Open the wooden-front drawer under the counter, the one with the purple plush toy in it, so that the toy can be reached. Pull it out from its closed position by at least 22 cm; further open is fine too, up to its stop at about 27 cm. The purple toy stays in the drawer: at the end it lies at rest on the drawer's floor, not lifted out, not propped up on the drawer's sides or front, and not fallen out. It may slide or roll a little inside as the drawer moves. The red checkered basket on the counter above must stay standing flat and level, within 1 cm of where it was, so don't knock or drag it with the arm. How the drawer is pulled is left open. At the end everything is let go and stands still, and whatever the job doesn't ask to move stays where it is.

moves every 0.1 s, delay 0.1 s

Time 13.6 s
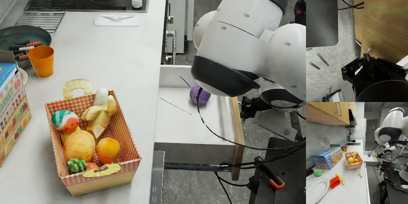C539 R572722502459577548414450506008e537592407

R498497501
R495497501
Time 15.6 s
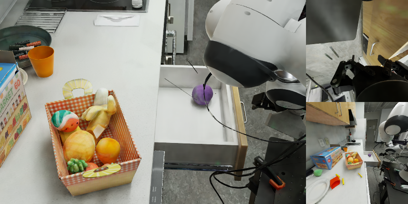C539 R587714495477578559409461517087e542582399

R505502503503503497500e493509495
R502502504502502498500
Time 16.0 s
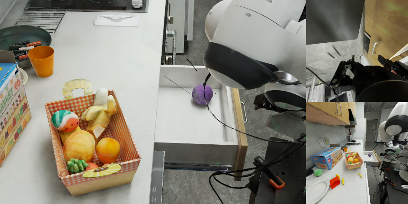C539 R589713495481578560409463519087e542582398

R498502505
R498502505
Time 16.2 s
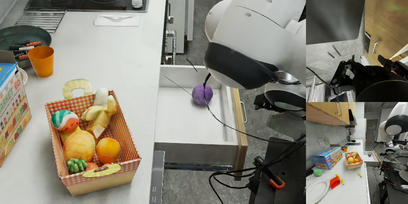C539 R589713495481578560409463519087e542582398

R498502505
R499502505
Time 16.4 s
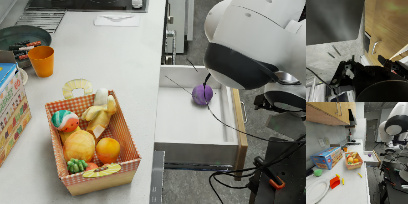C539 R589714495481577560409463519087e542582398

R500501506
R501500506
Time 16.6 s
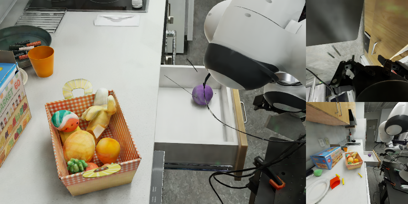C539 R588714495481577561409462519087e542582398

R502500505
R503500504
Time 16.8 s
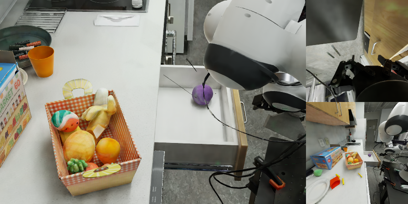C539 R588714495481577561409462519087e541582398

R503501502
R502501501
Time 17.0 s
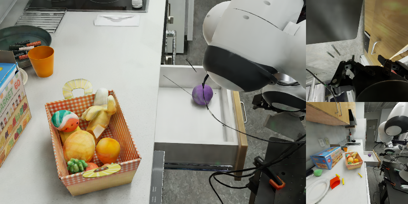C539 R588714496481577561409463518087e541583398

hold
hold
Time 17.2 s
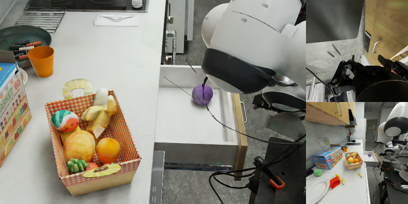C539 R589714496482577561409464518087e541584398

hold
hold
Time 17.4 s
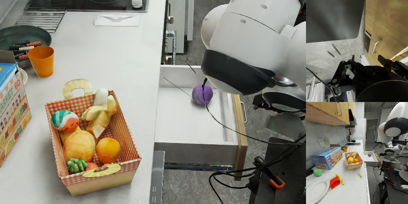C539 R589714496482577561408464518087e540584398

hold
hold
hold
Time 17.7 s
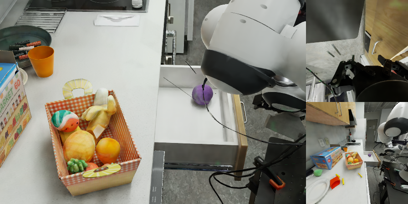C539 R589714496482577561409464518087e540584398

hold
hold
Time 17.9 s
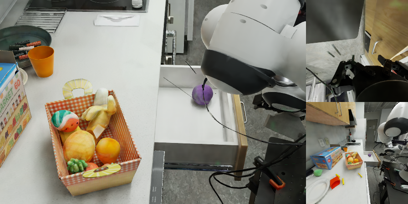C539 R589714496482577561409463519087e540584398

hold
hold
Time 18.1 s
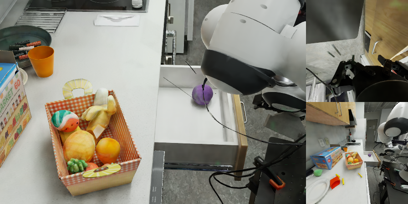C539 R589714496482577561409463519087e540584398

hold
hold
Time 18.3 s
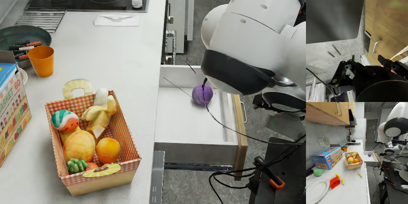C539 R589714496482577561409463519087e540584398

hold
hold
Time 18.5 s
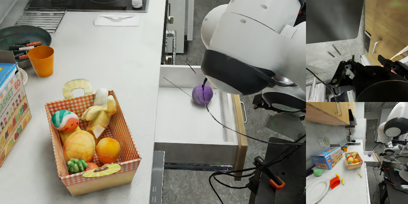C539 R589714496482577561409463519087e540584398

done
